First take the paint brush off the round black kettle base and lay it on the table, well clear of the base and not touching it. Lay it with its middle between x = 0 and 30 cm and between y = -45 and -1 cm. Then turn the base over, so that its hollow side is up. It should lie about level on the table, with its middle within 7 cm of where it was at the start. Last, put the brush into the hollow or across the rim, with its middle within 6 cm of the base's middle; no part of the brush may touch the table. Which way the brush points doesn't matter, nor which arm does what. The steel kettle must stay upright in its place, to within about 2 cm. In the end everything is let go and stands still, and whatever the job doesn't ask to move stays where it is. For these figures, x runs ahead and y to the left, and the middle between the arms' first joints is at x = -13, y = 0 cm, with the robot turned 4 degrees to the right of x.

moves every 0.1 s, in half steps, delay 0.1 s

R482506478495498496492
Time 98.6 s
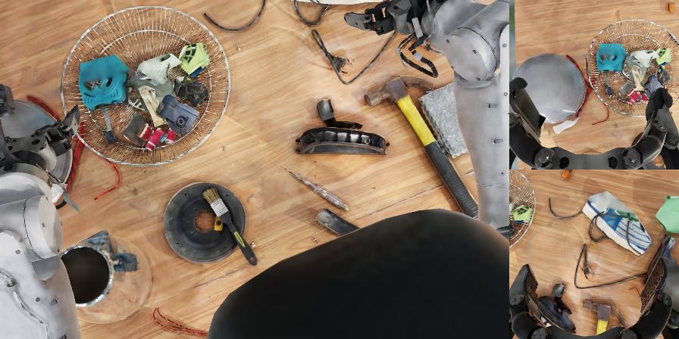C577 R548713376451559564579499562121e593700264 L414708318482558579597497525120e443697198

R464510453492498493492
R449514440490496491495
R465510458494496494500
R465508458494496494492
R462512448492498491492
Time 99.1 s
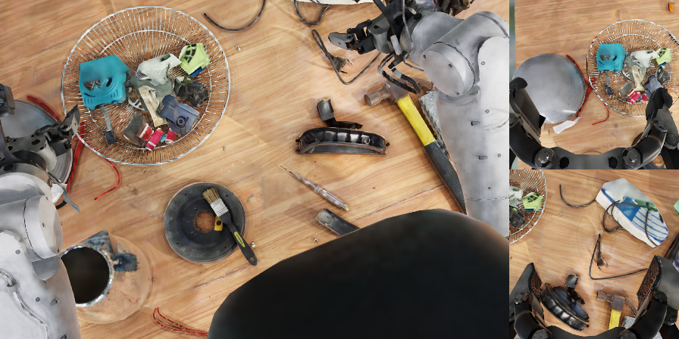C577 R540715365454567558578498563110e591701261 L414708318482558579597497525120e443697198

R447514440490496491495
R465510458494496494500e512500495
R464508460493496496492e517498499
R465514451492496491492
R452516439490496491495
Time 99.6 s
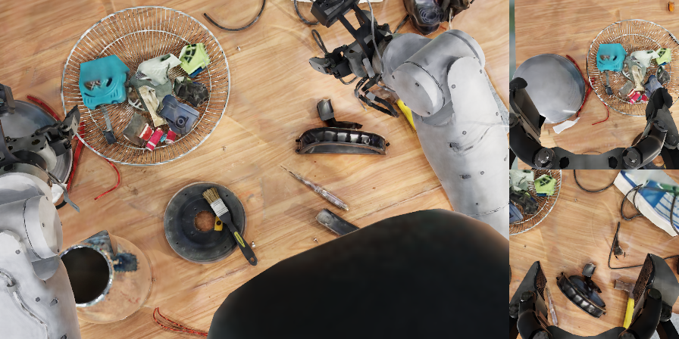C577 R531718355457573553576498564101e591702259 L414708318482558579597497525120e443697198

R465510458494498494500
R465512458494496494493e509496505
R461518450492496491493e512496510
R453520442490494491495
R468510461494496494500
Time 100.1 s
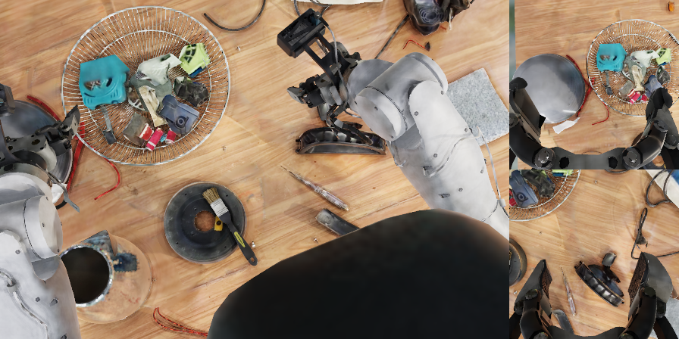C577 R522722342462580546575498566092e590702259 L414708318482558579597497525120e443697198

R468512463494496494492
R462518455492498491493e500496513
R451524441490496493495e502494515
R472518462495496494500
R473520465495496494493
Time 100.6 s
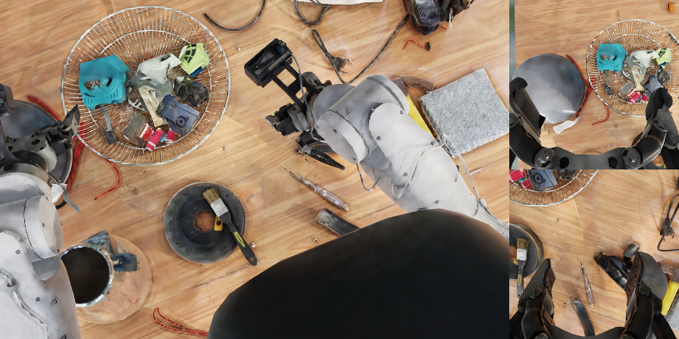C577 R513726331466585540573498568084e588702261 L414708318482558579597497525120e443697198

R464526455492498491493
R453532442490496491500e512478550
R475520467496496492500
R476522470496496492494
R467530458492498491494
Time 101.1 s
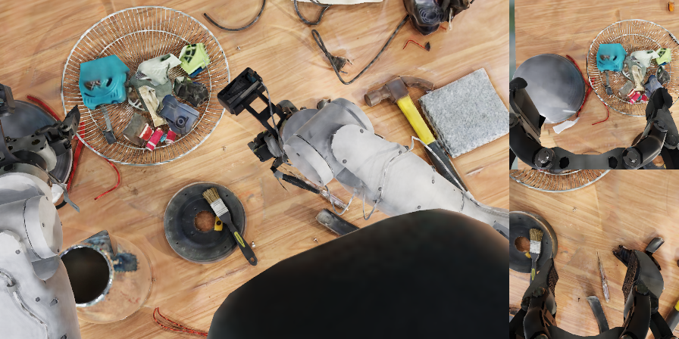C577 R505732321470589534572498569076e589699266 L414708318482558579597497525120e443697198

R460536446490494491500
R475522467495496494500
R473524466494498494493
R465530456492498491493e476484530
R460534448492494491495
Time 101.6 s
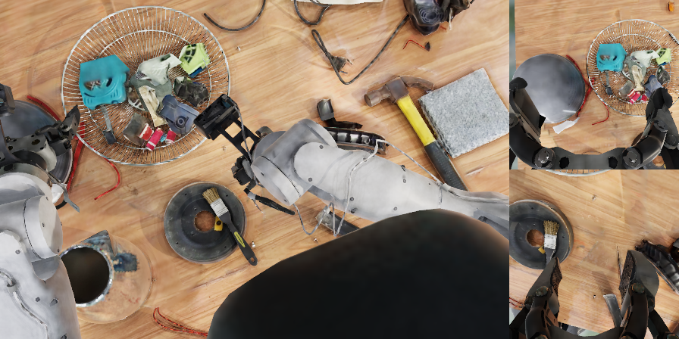C577 R497739310475593527571498570067e585697272 L414708318482558579597497525120e443697198

R471522466495496494500
R471526464494498494493e474490517
R465530458492498491493e463488518
R462532455494496492500
R471522464495496494500
